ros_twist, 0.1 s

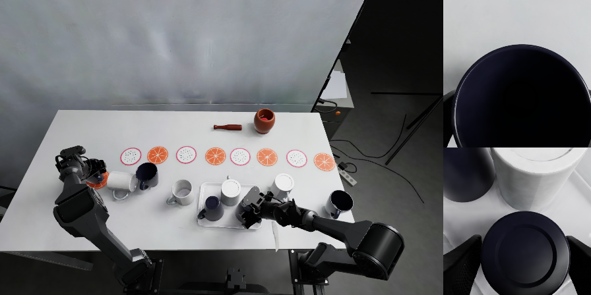R 202 -90 72, 38 43 -82, 74 -68 -1, 72. L 379 558 76, 44 16 -88, 32 -95 -1, 99. Camera -94 26 952, 55 -2 -84, -4 -100 0

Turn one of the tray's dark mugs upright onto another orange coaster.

right_twist: {linear: {x: 0.000, y: 0.000, z: 0.000}, angular: {x: 0.00, y: 0.00, z: 0.00}}
right_gripper: {position: 0.032}
left_twist: {linear: {x: -0.025, y: -0.015, z: 0.005}, angular: {x: -0.06, y: 0.08, z: -0.01}}
left_gripper: {position: 0.100}
